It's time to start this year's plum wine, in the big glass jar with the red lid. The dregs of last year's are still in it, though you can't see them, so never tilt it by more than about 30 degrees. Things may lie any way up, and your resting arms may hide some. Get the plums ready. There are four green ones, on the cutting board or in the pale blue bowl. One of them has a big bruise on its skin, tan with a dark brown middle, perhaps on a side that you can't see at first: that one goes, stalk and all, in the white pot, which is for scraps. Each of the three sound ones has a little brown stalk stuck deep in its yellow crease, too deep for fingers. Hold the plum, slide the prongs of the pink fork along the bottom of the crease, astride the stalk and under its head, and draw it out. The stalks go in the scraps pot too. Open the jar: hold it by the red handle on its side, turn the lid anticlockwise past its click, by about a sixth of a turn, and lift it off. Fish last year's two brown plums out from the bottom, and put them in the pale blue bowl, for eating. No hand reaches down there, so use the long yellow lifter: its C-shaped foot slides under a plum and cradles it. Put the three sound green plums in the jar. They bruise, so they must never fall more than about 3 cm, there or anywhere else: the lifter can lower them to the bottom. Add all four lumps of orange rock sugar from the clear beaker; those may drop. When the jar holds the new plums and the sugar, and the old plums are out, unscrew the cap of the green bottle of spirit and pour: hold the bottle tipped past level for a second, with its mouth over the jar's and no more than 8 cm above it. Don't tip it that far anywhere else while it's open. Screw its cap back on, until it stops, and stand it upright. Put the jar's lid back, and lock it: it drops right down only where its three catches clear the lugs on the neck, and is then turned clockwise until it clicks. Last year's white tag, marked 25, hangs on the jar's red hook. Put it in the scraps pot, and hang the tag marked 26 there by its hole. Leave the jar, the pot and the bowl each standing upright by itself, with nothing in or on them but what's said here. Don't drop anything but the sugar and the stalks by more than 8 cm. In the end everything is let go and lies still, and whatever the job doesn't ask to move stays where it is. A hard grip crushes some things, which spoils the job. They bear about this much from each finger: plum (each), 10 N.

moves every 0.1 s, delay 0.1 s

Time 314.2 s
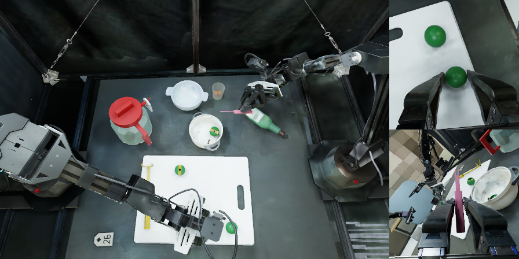C563 R536671350421502438459573554013 L514698264553583484471500404034

L500487502500501499500
L500473505501502498500
L501468516502505493500
L504466526503508487500
L503474534505508483500
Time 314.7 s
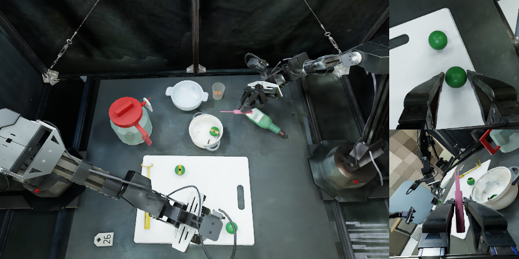C563 R536671350421502438459573554013 L514692266555582483465504406034

L501480537507508482500
L500481535509508482500
L500483534510506482500
L500484533512505483500
